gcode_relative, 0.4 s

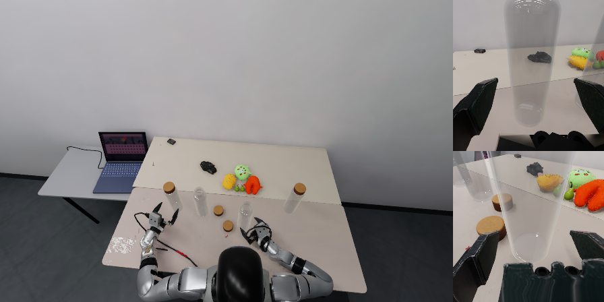R 266 -51 63, 74 59 -32, 63 -78 1, 81. L 306 325 109, 95 -30 -1, -30 -95 1, 81. Camera -86 37 1017, 64 3 -77, 6 -100 0

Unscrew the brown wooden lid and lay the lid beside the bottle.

T1 G91 G1 X-12.5 Y-12.1 Z4.7 A0.5 B0.1 C0.7 S81.6
T2 G91 G1 X20.5 Y-4.7 Z1.0 A-0.4 B0.0 C-2.4 S81.8
